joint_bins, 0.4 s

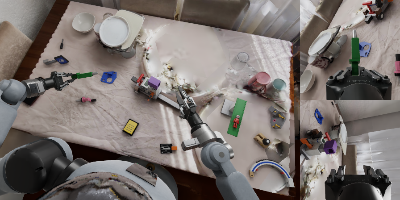R joints -54 42 -19 124 -43 -8 -11, 435 29 252, 64 74 -19, 23 5 97, 49. L joints 128 -48 -79 -100 -4 -17 41, 328 534 125, 76 -24 -61, -63 -52 -58, 18. Camera 100 -12 1011, 31 16 -94, 46 -89 0

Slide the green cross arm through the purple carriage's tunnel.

128 128 128 128 128 128 128 122 111 120 147 124 163 100 95 0
